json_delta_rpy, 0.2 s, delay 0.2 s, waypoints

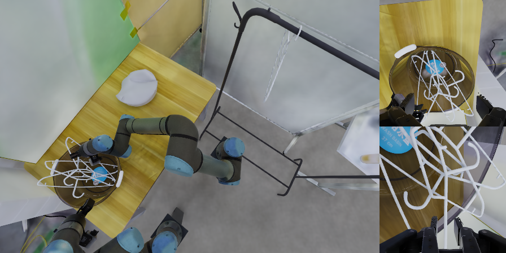R 676 260 195, 56 54 -63, 9 72 69, 27. L 375 357 402, 44 -1 -90, 2 100 0, 88. Camera 85 -6 1239, 17 -23 -96, -80 -61 0

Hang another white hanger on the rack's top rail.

{"right": {"position": {"x": 31.7, "y": 34.3, "z": -40.0}, "rotation": {"roll": 0.0, "pitch": 0.1, "yaw": 0.0}}}
